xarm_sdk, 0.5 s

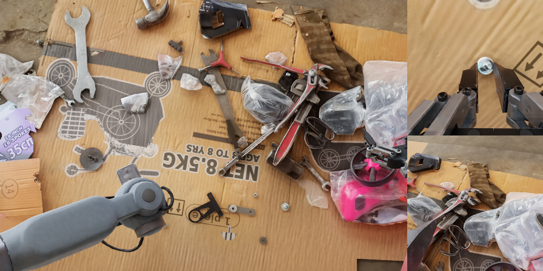R 418 -322 250, 78 22 -58, 26 -96 -2, 101. L 215 174 24, 0 3 -100, 50 -87 -2, 17. Camera 126 42 1218, 24 2 -97, 6 -100 0
right.set_servo_cartesian([418.2, -322.0, 250.0, -178.1, -54.3, 13.7])
right.set_gripper_position(850)
left.set_servo_cartesian([215.0, 174.3, 24.4, -178.7, -0.6, 29.7])
left.set_gripper_position(140)

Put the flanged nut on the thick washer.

left.set_servo_cartesian([223.5, 97.0, 78.4, -178.9, -0.6, 29.7])
left.set_gripper_position(79)
